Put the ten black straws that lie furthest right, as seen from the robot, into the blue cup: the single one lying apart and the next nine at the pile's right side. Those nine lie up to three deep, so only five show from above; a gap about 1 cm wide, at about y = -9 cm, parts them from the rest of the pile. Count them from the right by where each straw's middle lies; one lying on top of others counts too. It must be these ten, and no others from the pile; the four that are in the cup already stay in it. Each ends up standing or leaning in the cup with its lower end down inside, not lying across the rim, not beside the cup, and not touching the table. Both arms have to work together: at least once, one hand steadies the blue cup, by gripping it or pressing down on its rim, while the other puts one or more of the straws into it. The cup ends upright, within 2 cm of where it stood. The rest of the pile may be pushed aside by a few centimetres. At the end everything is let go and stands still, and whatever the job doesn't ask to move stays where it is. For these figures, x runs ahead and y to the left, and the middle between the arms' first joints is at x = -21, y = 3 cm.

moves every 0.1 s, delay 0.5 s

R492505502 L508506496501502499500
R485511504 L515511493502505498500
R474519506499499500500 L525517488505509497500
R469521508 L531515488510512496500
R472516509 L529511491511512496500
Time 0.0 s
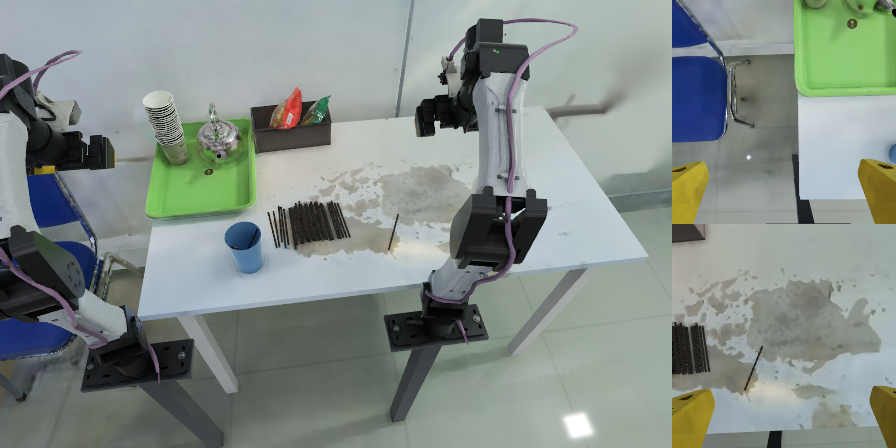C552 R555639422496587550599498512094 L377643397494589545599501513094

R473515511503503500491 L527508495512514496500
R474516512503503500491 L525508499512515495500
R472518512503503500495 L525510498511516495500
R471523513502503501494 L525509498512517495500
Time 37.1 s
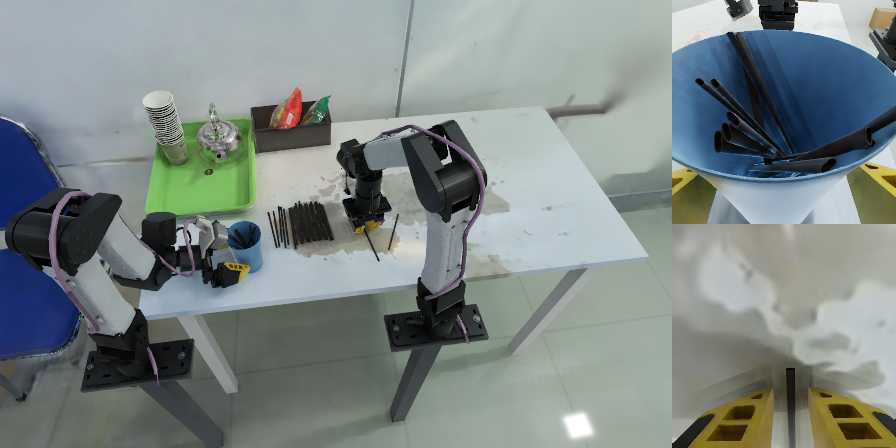C552 R517713415500600500595500531018 L447703390591529529532495405077

R500498501500500500495 L500497502502500500495
R500498501 L500497502502500500495
R500498501 L500497502502500500506
R500498501 L500497501
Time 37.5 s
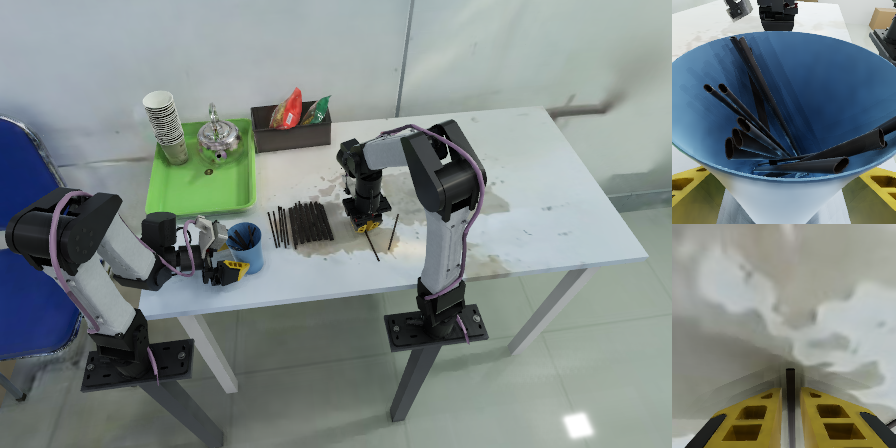C552 R517713415500600499595500531008 L447703390591529529532495405069

R499498501 L500497501
R499487502502500500506 L500497501
R499477502505500500500 L500497501
R497464501508499502500 L500497501
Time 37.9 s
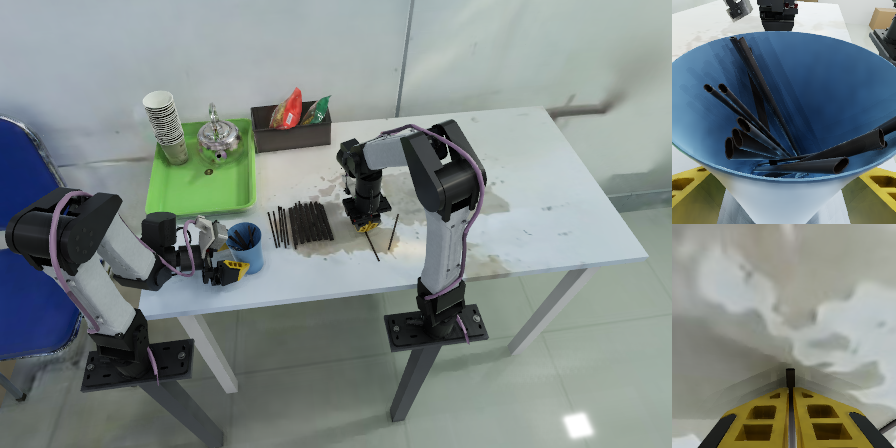C552 R517713415500600499595500531003 L447703390591529529532495405069

R495453501512498504500 L500498501
R495456501512497503500 L500498501
R493461500513496503500
R494470498511495502500
R494473498511495502500
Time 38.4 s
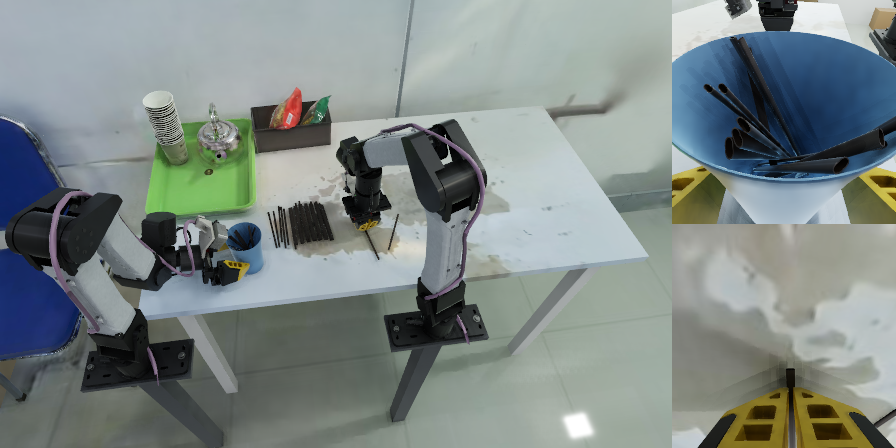C552 R517709415499600500595501531003 L447703390591529529532495405069

R495476499510495502500
R497483500508496502500
R497486500507497501500
R497487500506498501500
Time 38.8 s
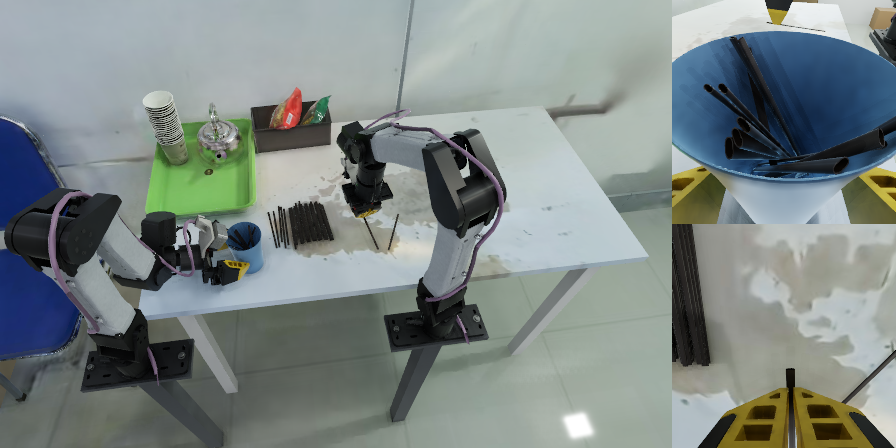C552 R515697416494599512594501534003 L447703390591529529532496405069

R496486499506497501500
R495485500506497501500
R495484500507498502500
R495483501507498502500
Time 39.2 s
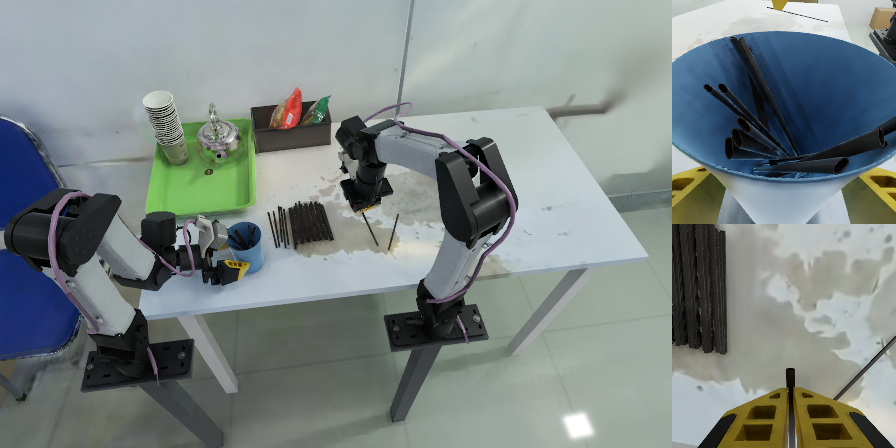C552 R514692415492598517593501537003 L447703390591529529532496405069

R495483502507498502500
R496486503506499501500
R497489504505499501500
R498490504505499501500
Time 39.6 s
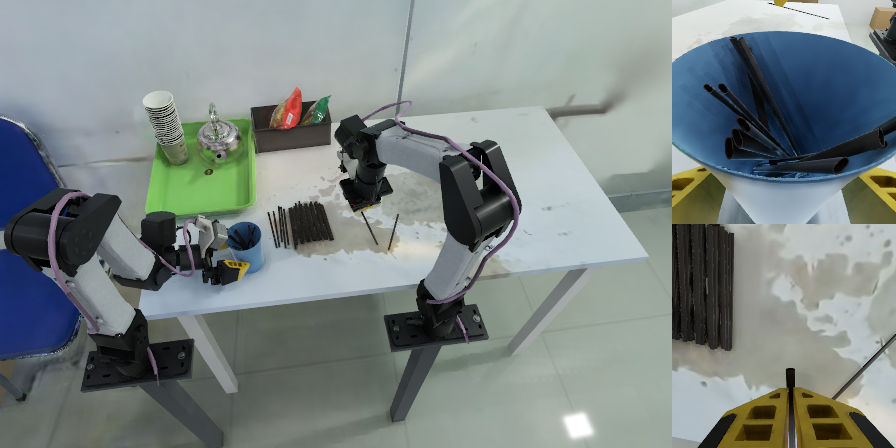C552 R513691414491598518592501539003 L447703390591529529532497405069

R498491503505499501500
R498491504505499501500
R498491504505499501500
R498491504505499501500
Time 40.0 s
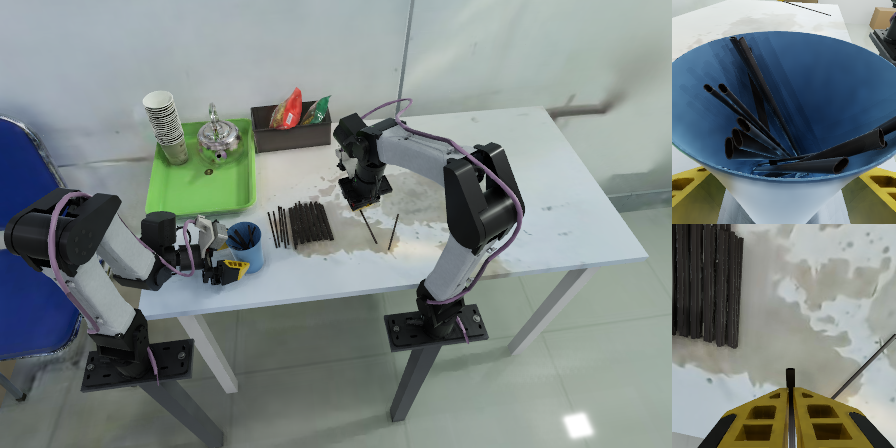C552 R512689413490598520592501540003 L447703390591529529532497405069

R498491504505499501500
R498491503505499501500
R498492503505499501500
R497494503504500501500
R497496503
R498497503
R498497503
R498497503
R498497503
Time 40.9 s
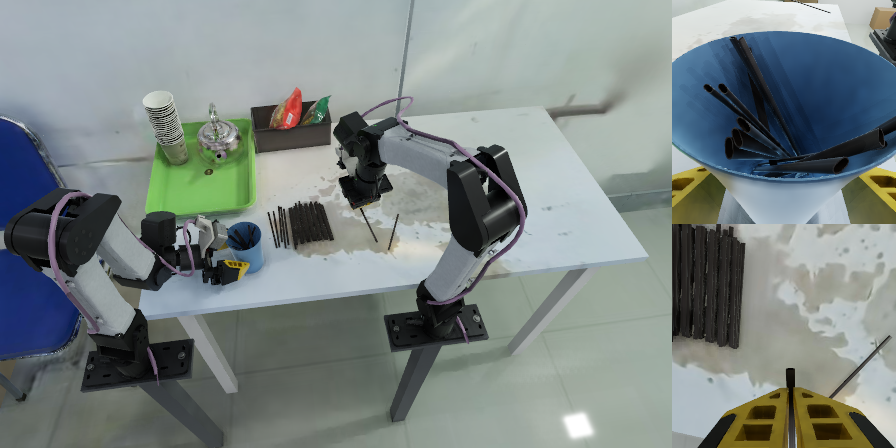C552 R513687413490597522591500540003 L447703390591529529532497405069

R498497503
R497497503
R498498503
R498498502
R498499502
R499499502
R498499502
R499499501
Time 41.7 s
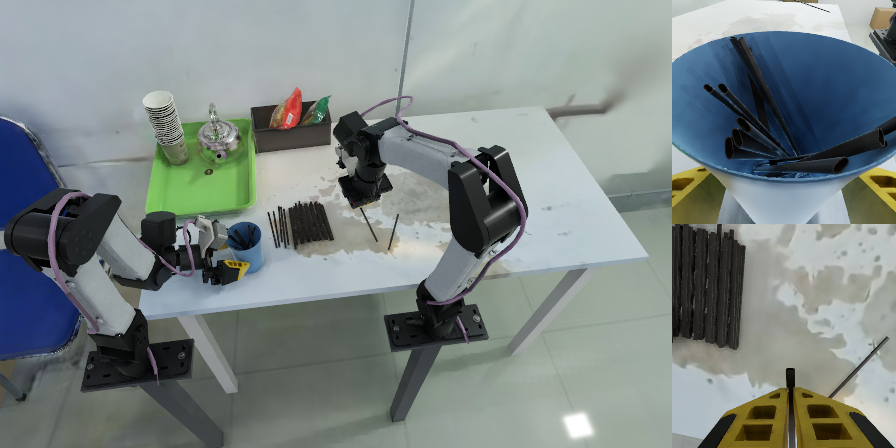C552 R512687414490597523591500541003 L447703390591529529532497405069

R499499501
R499499501
R499499501
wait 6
R493493501503498502500
R486486501506497503500
R474475502511494506500
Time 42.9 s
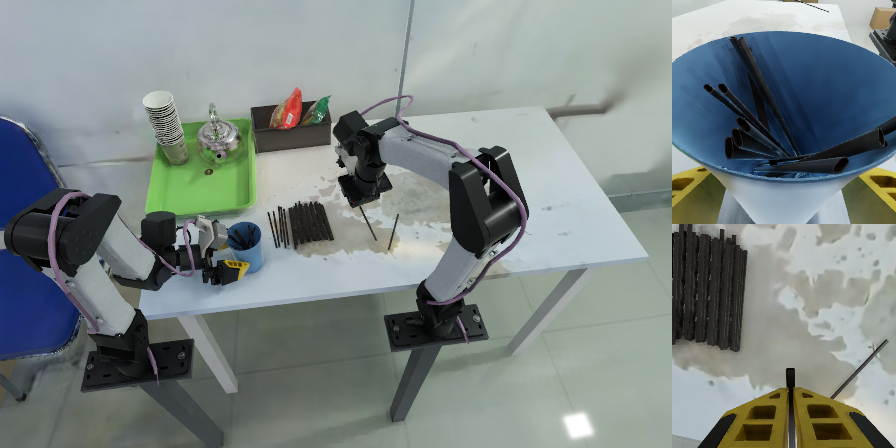C552 R512687414489596524591500541003 L447703390591529529532497405069

R466467503515493508500
R457461501517490511500
R452457499519489512500
R445455496519487514500
R441453494520486515500
R438454493520485516500
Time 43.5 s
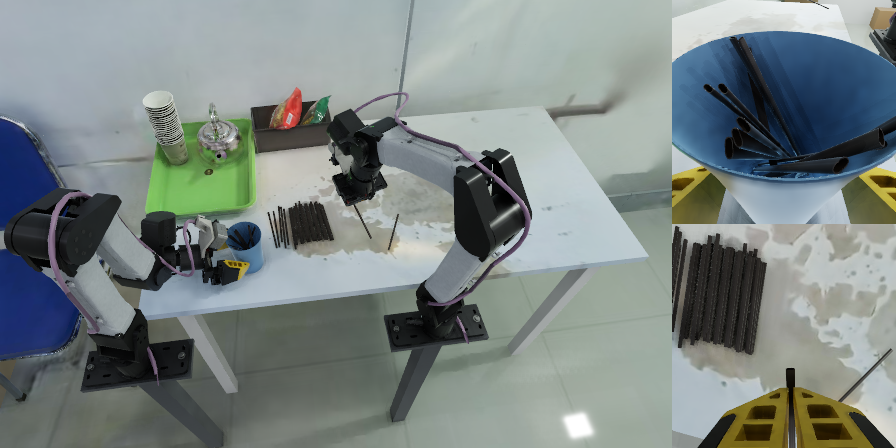C552 R505681413483593531588500547003 L447703390591529529532497405069

R437454492520485517500
R436459492519484518500
R435464492519484518500
R437468490518483519500
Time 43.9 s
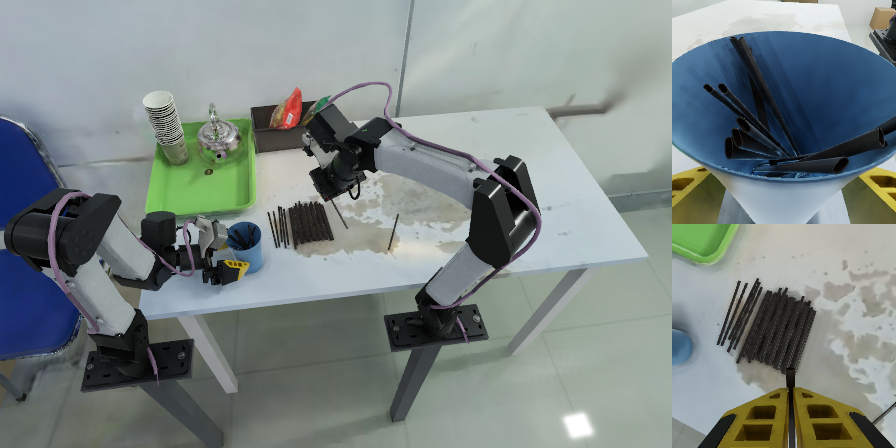C552 R489668409465583543579501561003 L447703390591529529532497405069

R438472488517482520500
R443474488517481522500
R447477486516481523500
R454481486516481525500
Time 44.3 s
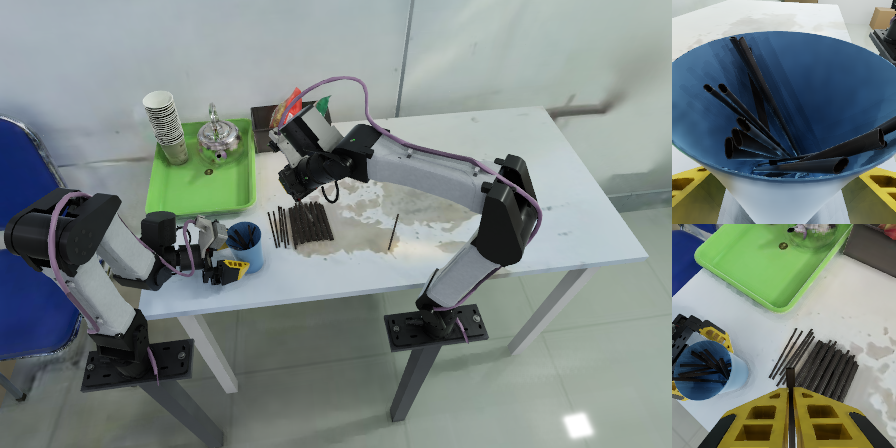C552 R470657403444568548567502575003 L447703390591529529532497405069

R459480485517481528500
R472498487517484529500
R482514489516487529500
R492539492511491520500
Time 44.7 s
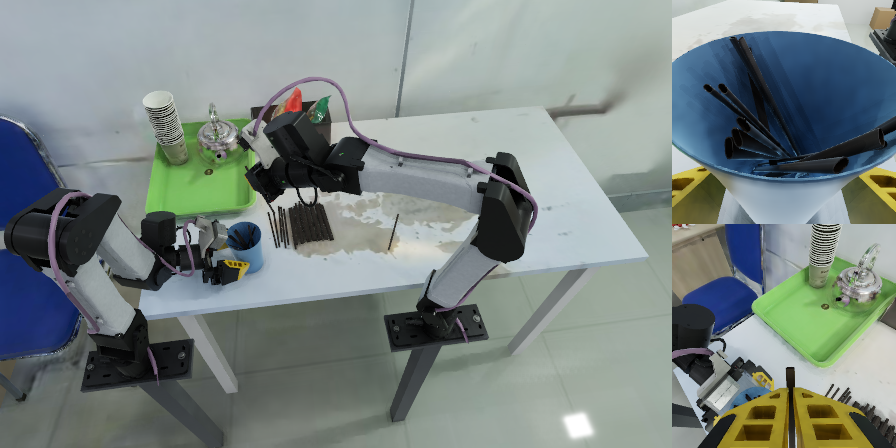C552 R455648398424547546553502585003 L447703390591529529532497405069

R497551494508495513500
R500548497506497509500
R501544498504498506500
R501535498504498504500
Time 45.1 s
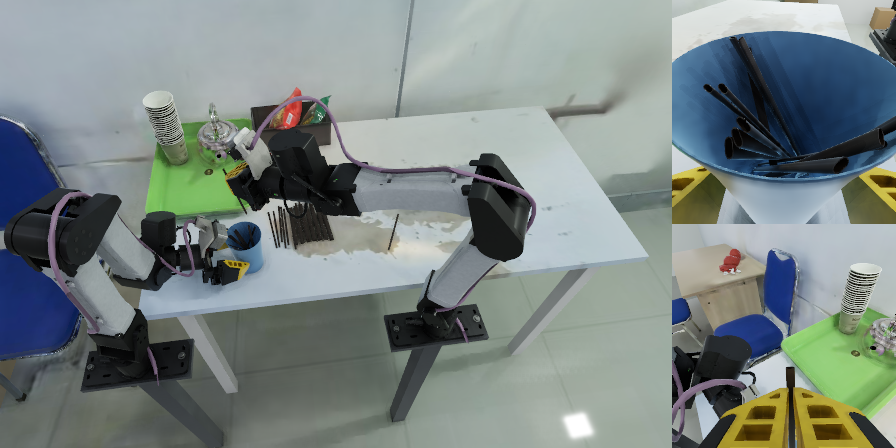C552 R447651394410522538539502592003 L447703390591529529532497405069

R502530497503498503500
R503524497502498502500
R503523497501498499500
R502510498501499500500
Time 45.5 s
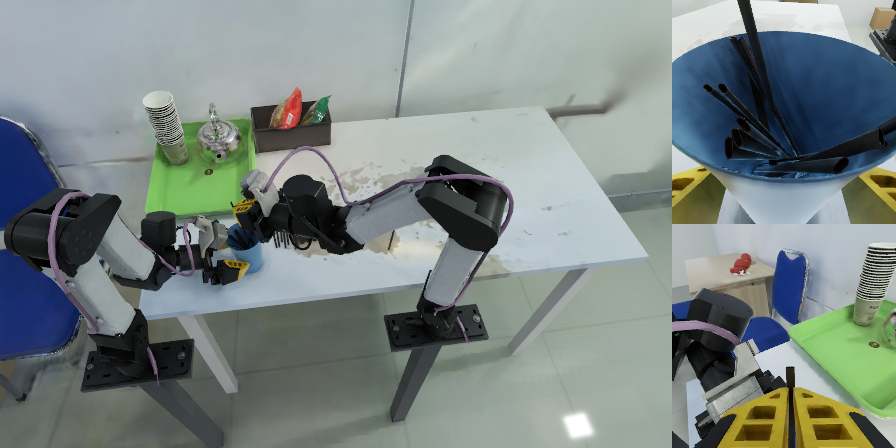C552 R448673393408519536537502593003 L447703390591529529532497405069

R501498499
R501498499
R501498498
R501499498
